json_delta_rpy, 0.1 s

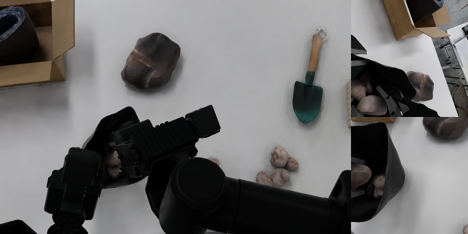R 446 124 145, 18 37 -91, -89 -33 -31, 36. L 435 198 153, 76 1 -65, -19 -95 -23, 9. Camera 217 37 1031, 31 -1 -95, -4 -100 0

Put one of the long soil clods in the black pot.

{"right": {"position": {"x": -0.1, "y": 2.2, "z": -5.9}, "rotation": {"roll": -0.1, "pitch": 0.1, "yaw": -0.1}, "grip": 0.00}, "left": {"grip": 0.00}}
